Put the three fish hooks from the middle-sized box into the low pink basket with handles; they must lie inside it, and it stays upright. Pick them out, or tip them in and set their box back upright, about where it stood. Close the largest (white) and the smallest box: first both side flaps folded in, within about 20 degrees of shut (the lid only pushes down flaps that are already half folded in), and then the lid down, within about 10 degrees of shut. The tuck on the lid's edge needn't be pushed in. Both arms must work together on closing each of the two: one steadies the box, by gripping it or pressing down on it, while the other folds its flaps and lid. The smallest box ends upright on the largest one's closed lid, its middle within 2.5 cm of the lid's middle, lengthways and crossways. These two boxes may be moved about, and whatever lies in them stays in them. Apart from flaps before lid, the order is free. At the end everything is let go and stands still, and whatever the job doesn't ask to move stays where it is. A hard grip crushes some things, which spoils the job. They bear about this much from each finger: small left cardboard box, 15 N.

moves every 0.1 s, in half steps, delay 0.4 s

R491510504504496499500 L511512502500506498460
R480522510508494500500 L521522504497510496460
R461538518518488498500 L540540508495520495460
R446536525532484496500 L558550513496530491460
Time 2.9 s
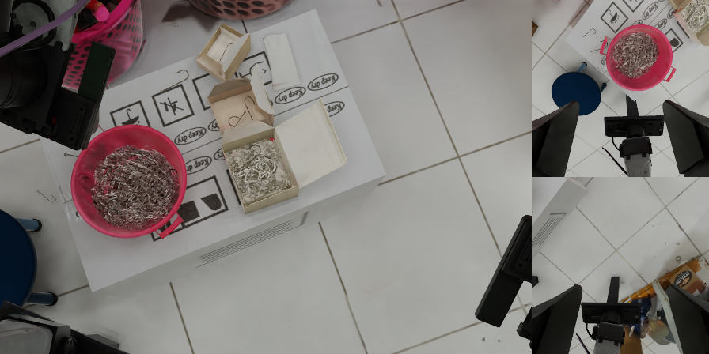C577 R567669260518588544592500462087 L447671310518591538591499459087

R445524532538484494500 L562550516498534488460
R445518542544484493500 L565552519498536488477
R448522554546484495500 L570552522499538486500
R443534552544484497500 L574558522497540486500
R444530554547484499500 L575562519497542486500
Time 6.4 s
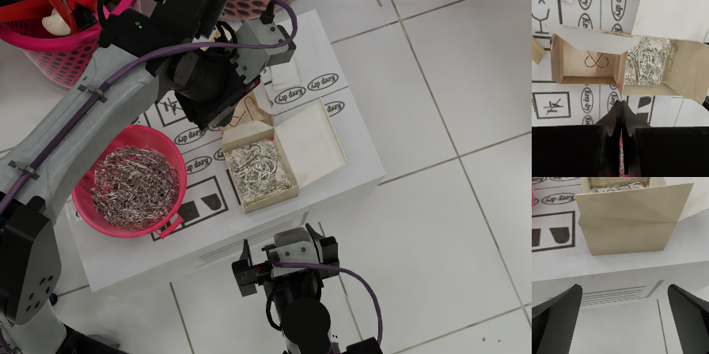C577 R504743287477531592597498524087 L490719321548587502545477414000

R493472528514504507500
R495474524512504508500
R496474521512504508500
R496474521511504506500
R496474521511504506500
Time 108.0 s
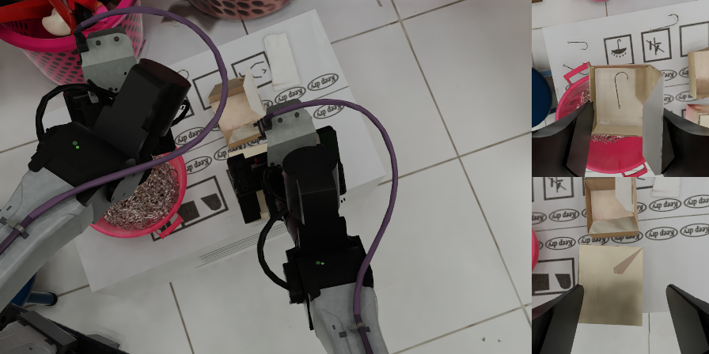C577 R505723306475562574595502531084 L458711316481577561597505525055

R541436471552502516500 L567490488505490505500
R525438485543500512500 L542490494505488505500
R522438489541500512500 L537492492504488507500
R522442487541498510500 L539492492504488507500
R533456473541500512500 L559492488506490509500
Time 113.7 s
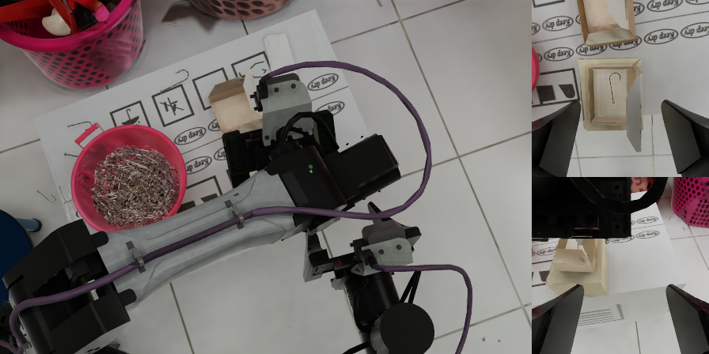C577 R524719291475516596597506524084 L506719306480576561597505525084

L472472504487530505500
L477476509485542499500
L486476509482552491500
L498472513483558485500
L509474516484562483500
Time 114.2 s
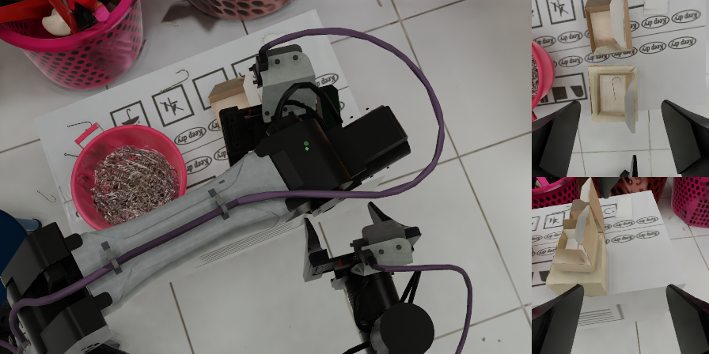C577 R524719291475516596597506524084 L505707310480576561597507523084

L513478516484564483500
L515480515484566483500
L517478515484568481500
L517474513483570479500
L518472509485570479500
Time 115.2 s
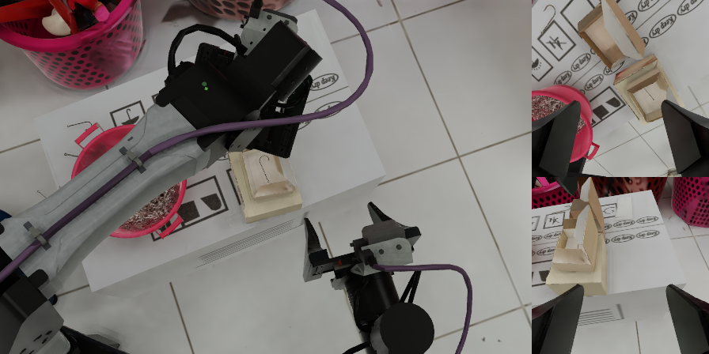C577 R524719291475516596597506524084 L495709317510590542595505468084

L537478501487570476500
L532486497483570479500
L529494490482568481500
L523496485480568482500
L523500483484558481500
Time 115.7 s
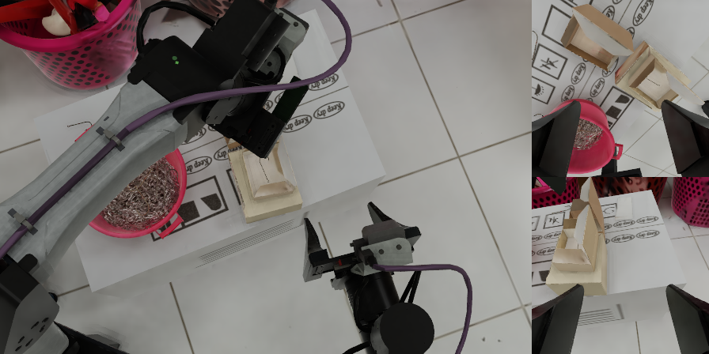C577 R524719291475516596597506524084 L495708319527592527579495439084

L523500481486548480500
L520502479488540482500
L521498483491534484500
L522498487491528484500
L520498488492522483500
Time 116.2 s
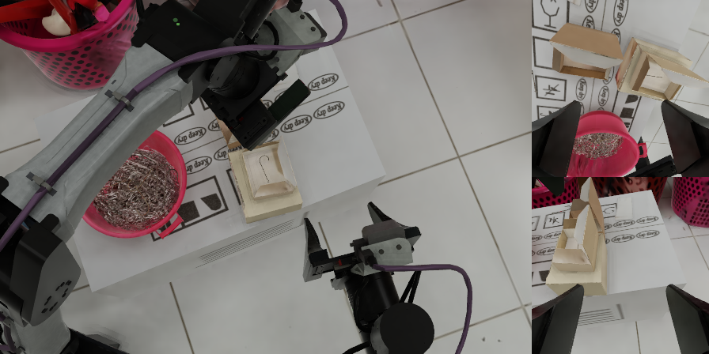C577 R524719291475516596597506524084 L496711320537593507555485418084

L520496490492518483500
L520492490494516483500
L520492490495514485500
L518492490493512485500
L518492490493510485500
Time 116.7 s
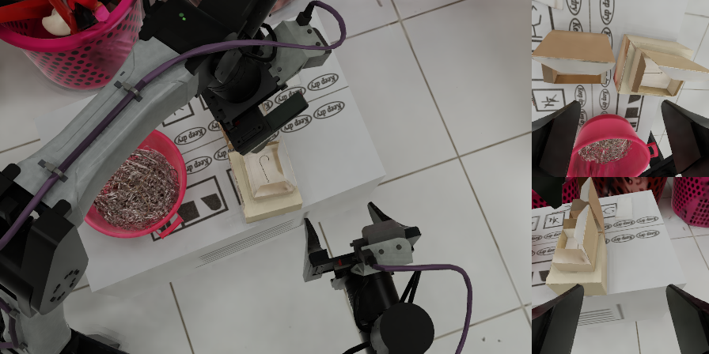C577 R524719291475516596597506524084 L497714319538592500545481413084

L518492490493510485500
L518490490493510485500
L516490491495508487500
L515492493496506491500
L511492496496504493500
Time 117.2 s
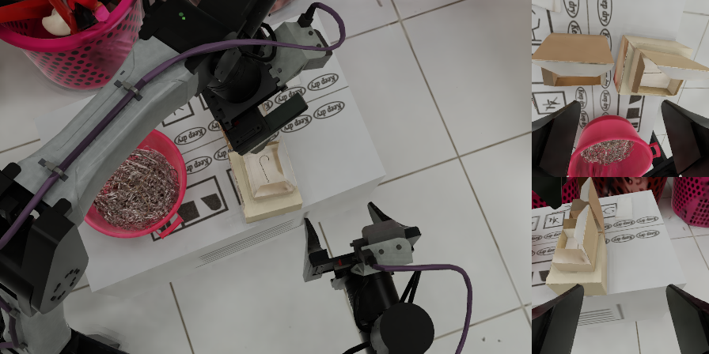C577 R524719291475516596597506524084 L497714319539592499543481412084

L507494496
L504494499
hold
hold
hold
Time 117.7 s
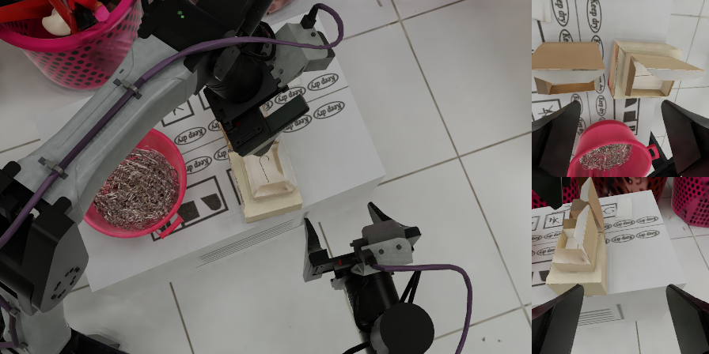C577 R524719291475516596597506524084 L499714318544590495538476411084

hold
hold
hold
hold
R490502500 L496500501502498502460
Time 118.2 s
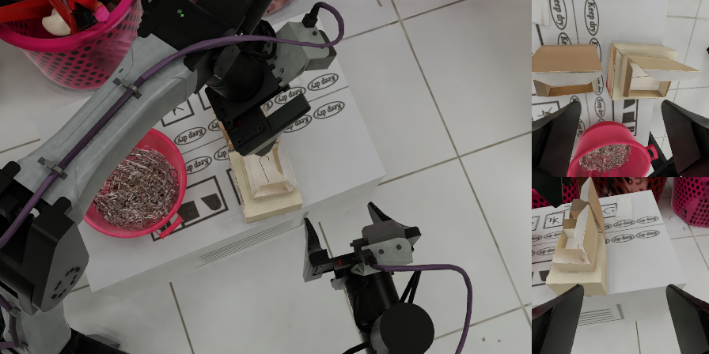C577 R524719291475516596597506524084 L499713318545589494538475411084

R480506500 L496500501504498501460
R456512497 L494500499506498499460
R442516496 L492500500506498499460
R434516497504506499500 L491500496506498501460
R439512500506510501500 L494494499508500498480
R454502505509514502500 L496490503510500498500
R471492508511516502500 L496490503510500498500
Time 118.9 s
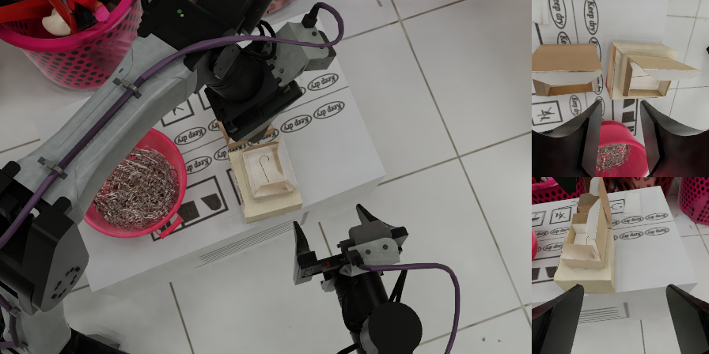C577 R519721290472518594596506527084 L499713317545589494538475411029

R491482516511516504500 L496488503510500498500
R502480520509514504500 L499488504510500498500
R504482532507512507500 L499490506510500498500
R498480541507508507500 L501500506506500499500
R491480555507506507500 L500518502
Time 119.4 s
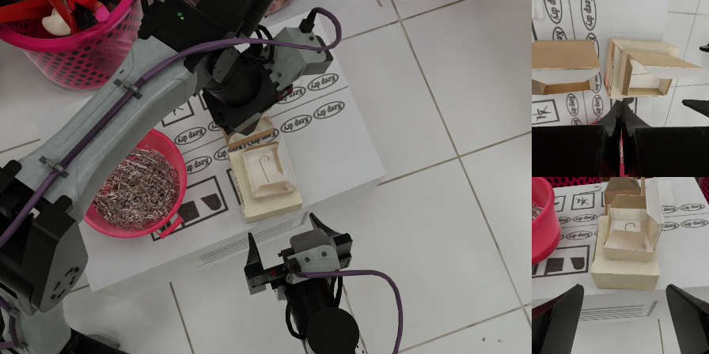C577 R505727288470520593595503530084 L498715316544590493538474411000

R488474562509506506500 L500530500
R488476560509506506500 L500536498
R488480551507504507500 L500534500
R490480541506504507500 L503524504
R492480532506504507500 L503522504
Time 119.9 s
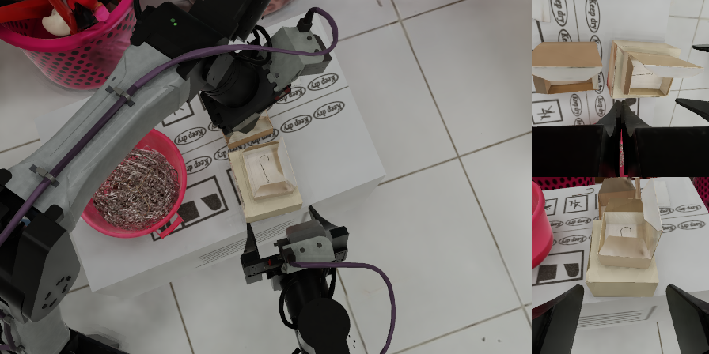C577 R504728293474519595596502526084 L498715316545589496538477410000

R493484528505504505500 L505520503
R495492524503504505500 L502522500
R496492521503504505500 L502516500
R496490519505504505500 L502512502
R496490519507504505500 L502510502
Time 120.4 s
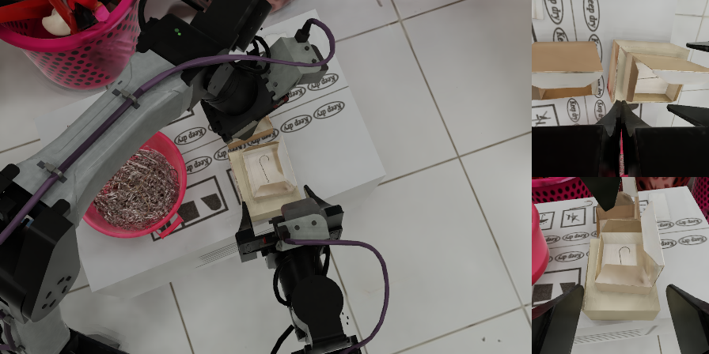C577 R503727298474518595597502526083 L498720316545589496538477411000

R496490519507504507500 L502510500
R496490519507504505500 L502508498
R498486519507504505500 L502506500
R497486517505504505500 L500504500
R497486517505504505500
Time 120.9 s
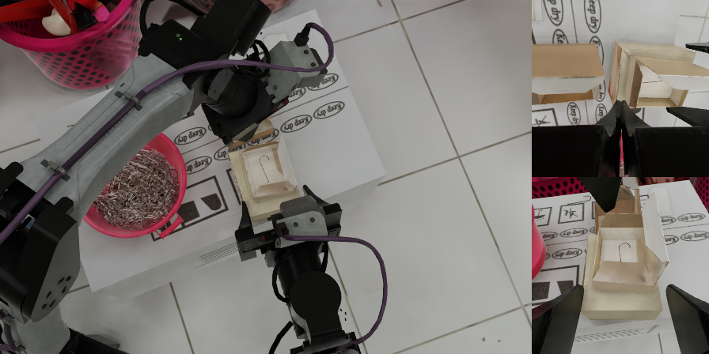C577 R503730299474519595597503526083 L498722316545589496538477410000

R497486517505504505500 L500504498
R497486517505504505500 L500504498
R499486515505504503500 L500504498
R500488510
R499490506
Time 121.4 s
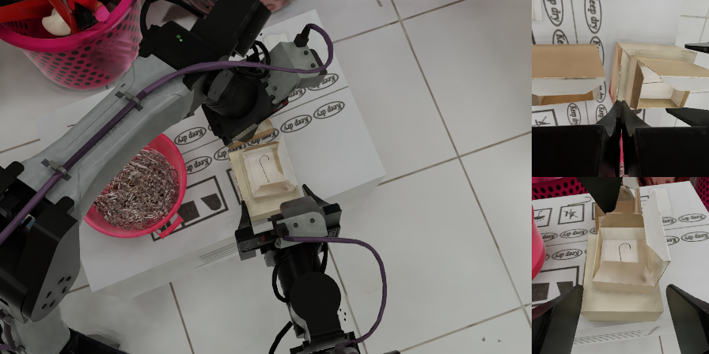C577 R503730299474518595597503526083 L498722316545589497538477410000

R498494502
hold
hold
hold
hold
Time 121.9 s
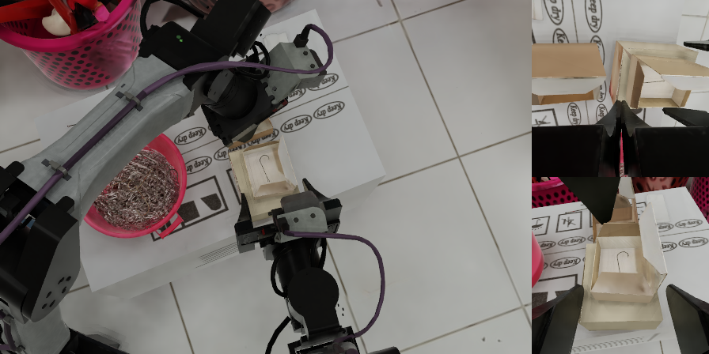C577 R503729301476516596597504524083 L497723316545589497538478410000

R500498500500498500495
R500498500500498500495
R500498500500498500495
R500498500500498500495
R498500500500498500495
R498498500500498500495
R500498500500498500495
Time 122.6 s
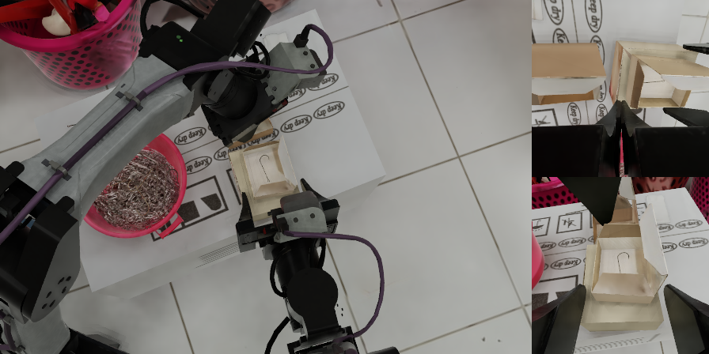C577 R503729301476516596597504523079 L497723316545589497538478410000

R500500500500500500495
R498500498500498500495
R498500498500498500495
R500500498500500500495
R498500498500498500495
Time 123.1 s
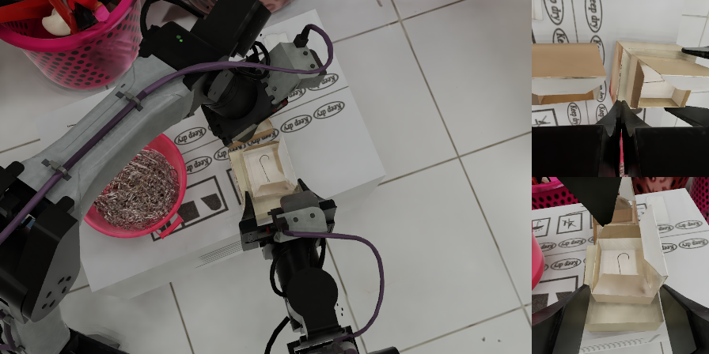C577 R503728301476516596597504523070 L497723316545589497538478410000

R498500498500498500495
R500500498500500500495
R500500498500500500495
R500500498500500500495
R502500500500500500495
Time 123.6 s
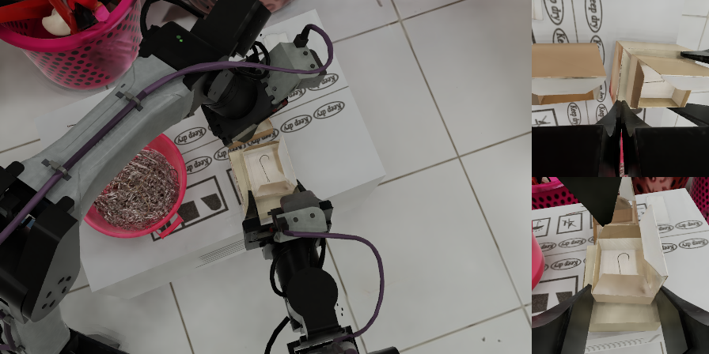C577 R503728301476516596597504524061 L497723316545589497538478410000

hold
hold
hold
R500500498500500500508 L504500499
L506500499
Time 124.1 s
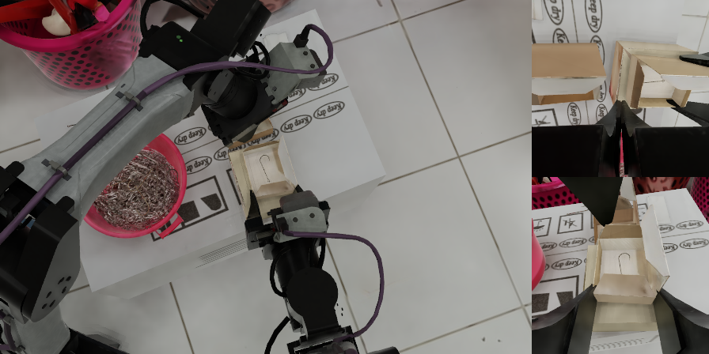C577 R503728301476516596597504524055 L497723316545589497538478410000

L511498494
L514498489
L515498483496500501500
L512500477494502501500
L508504478495500503500
L505510474493500504500
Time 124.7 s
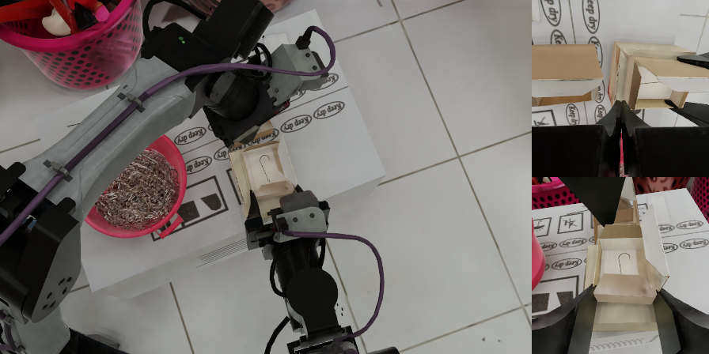C577 R503728301476516596597504524055 L498723315545589496538477410000

L501514477493500504500
L500514482
L500510490
L501506494
L501506494
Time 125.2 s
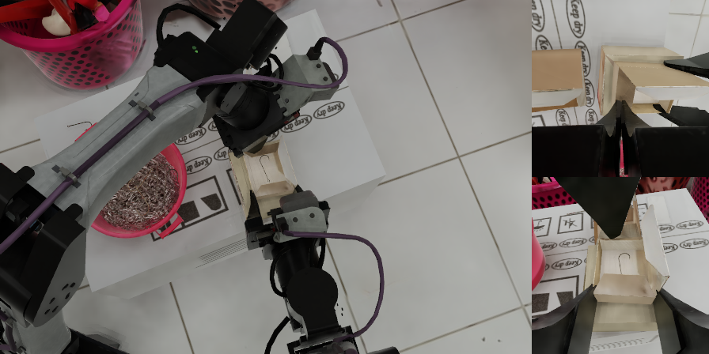C577 R503728301476516596597504524055 L501724312544590494536476410000

L501506494
L502500489496500501500
L503494487494500499500
L507476476487500497500
L511460465478500494500
L517448452471500488500
L521442443464502485500
L521456432460502482500
L522466426457504480500
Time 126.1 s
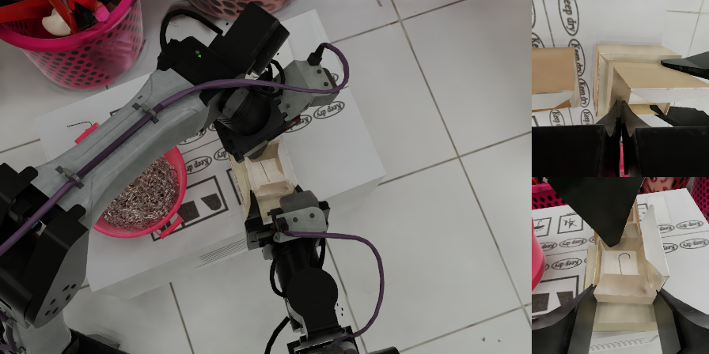C577 R503728301476516596597504524055 L501724310543590492537474411000

L518476431461504481500
L516482438464504483500
L508492449471502488500
L504494460476502493500
L502502469483500495500
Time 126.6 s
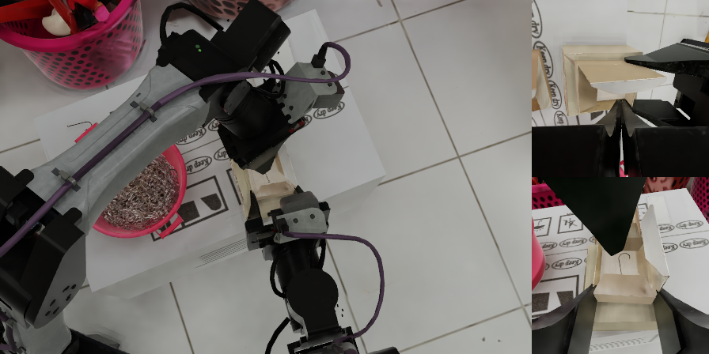C577 R503728301476516596597504524055 L504719304550584479534459415000

L501508477487500495500
L502514479489500496500
L505510487493500493500
L509502492494500493500
L509496492494500493500
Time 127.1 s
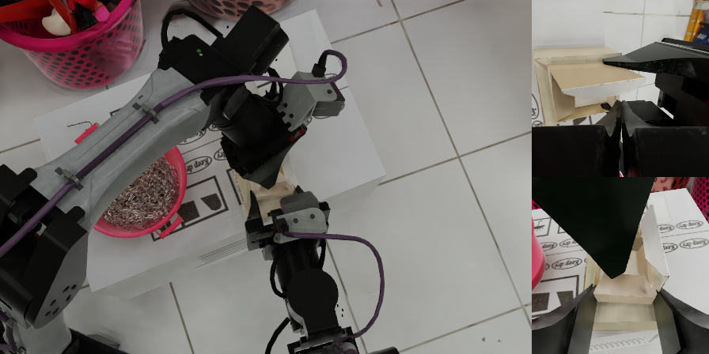C577 R503728301476515596597504524055 L505720299553580471531450419000

L509492494494500493500
L507492494495500495500
L504494499499500496500
L503496504502500500500
L500500510506500501500
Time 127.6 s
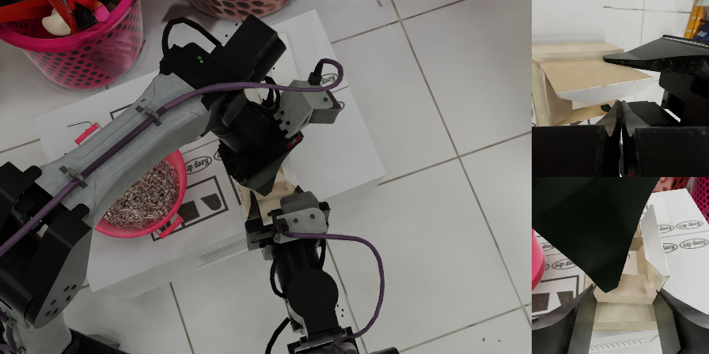C577 R503728301476515596597504524055 L504722298553580470532449420000

L495502515509500504500
L493506518511500504500
L493510518511502506500
L495512513511502504500
L494514509509502502500
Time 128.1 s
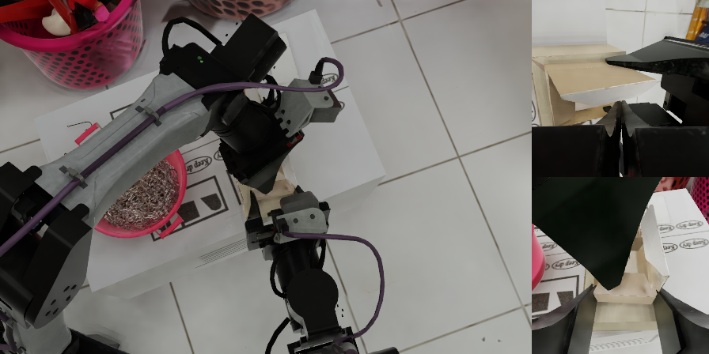C577 R503728301476515596597504524055 L504723298553580472532451419000

L495510505504502501500
L495506503
L495506503
L496506503
L496506503
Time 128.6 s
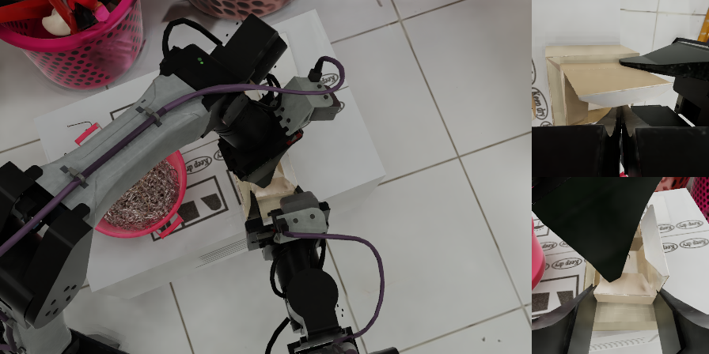C577 R503728301476516596597504524055 L504724301551583476533455417000

L495506503504504501500
L497496505509506506500
L496488509517508511500
L497470513526512519500
L499454516534516526500
L499436523541518530500
L492428520542518534500
L490432518537516531500
L490438518534512528500
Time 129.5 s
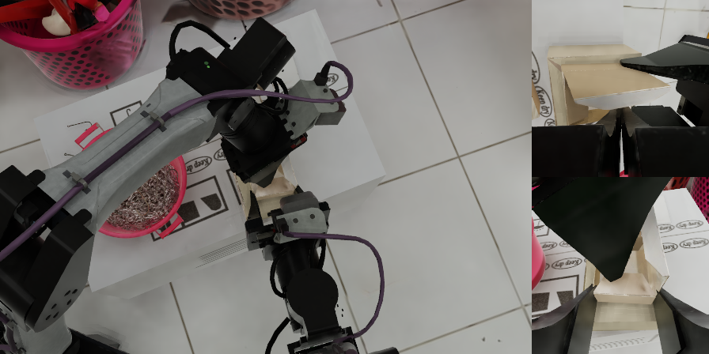C577 R503728301476516596597504524055 L504724301546586480533463413000

L505452525527508513500
L524464530522504498500
L521478522513504495500
L531486520510502488500
L546488523510502482500
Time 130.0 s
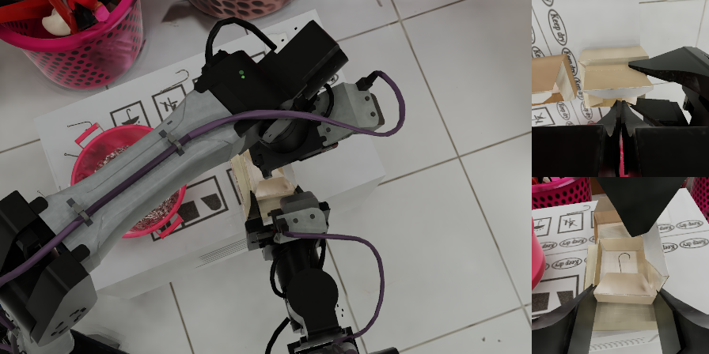C577 R503728301476516596597504524055 L509713305534594500526491404000

L546488523510502482500
L538498517507502484500
L531508510503502487500
L522518506500502492500
L516520501499502494500
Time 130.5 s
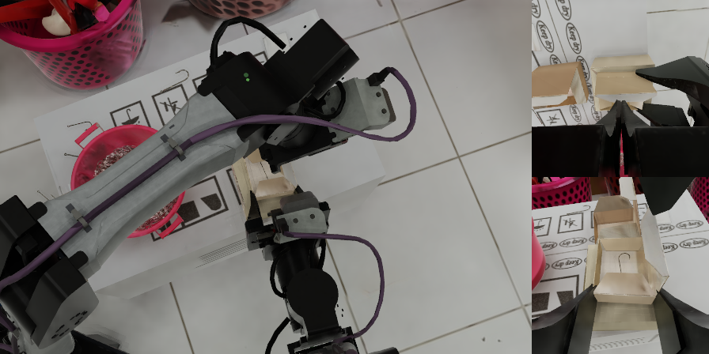C577 R503728301476516596597504524055 L512710308537593506525496403000

L516518501499502494500
L515518501499502494500
L514514499499502494500
L514514499499502494500
L514514499
